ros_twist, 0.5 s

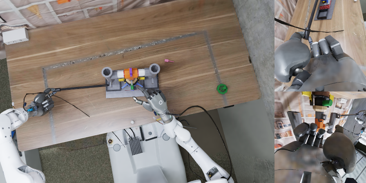R 478 -19 211, 71 65 -26, -58 35 -73, 61, tips -58 -124 241, -56 -200 240, -11 -127 172, 11 -127 167, 23 -134 139. L 584 405 169, 41 -90 -13, -25 3 -97, 15, tips -68 152 218, -69 178 220, -32 148 127, -13 151 125, 2 166 111. Camera 290 20 1384, 16 -3 -99, -21 -98 0

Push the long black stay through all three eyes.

right_twist: {linear: {x: 0.000, y: 0.000, z: 0.000}, angular: {x: 0.00, y: 0.00, z: 0.00}}
right_gripper: {position: 0.060}
right_thumb: {thumb_x: 0.000, thumb_y: 0.000, thumb_z: 0.000}
right_index: {index_x: 0.000, index_y: 0.000, index_z: 0.000}
right_middle: {middle_x: 0.000, middle_y: 0.000, middle_z: 0.000}
right_ring: {ring_x: 0.000, ring_y: 0.000, ring_z: 0.000}
right_little: {little_x: 0.000, little_y: 0.000, little_z: 0.000}
left_twist: {linear: {x: -0.002, y: -0.012, z: 0.002}, angular: {x: -0.01, y: 0.03, z: -0.02}}
left_gripper: {position: 0.000}
left_thumb: {thumb_x: 0.000, thumb_y: 0.000, thumb_z: 0.000}
left_index: {index_x: 0.000, index_y: 0.000, index_z: 0.000}
left_middle: {middle_x: 0.000, middle_y: 0.000, middle_z: 0.000}
left_ring: {ring_x: 0.000, ring_y: 0.000, ring_z: 0.000}
left_little: {little_x: 0.000, little_y: 0.000, little_z: 0.000}
